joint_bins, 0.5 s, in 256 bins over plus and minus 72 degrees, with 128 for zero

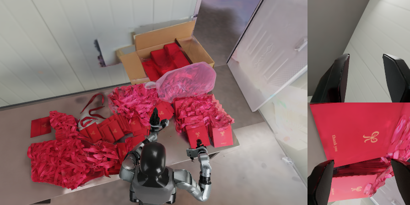R joints 5 -37 -37 -40 -43 -16 79, 230 -280 105, 67 -7 -74, 72 28 63, 60. L joints -59 3 -39 34 53 36 70, 369 29 258, 46 6 88, 88 -15 -45, 35. Camera -105 12 1186, 50 3 -87, 9 -100 2

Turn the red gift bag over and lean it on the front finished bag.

128 128 128 128 129 128 128 188 128 128 128 128 128 128 128 109
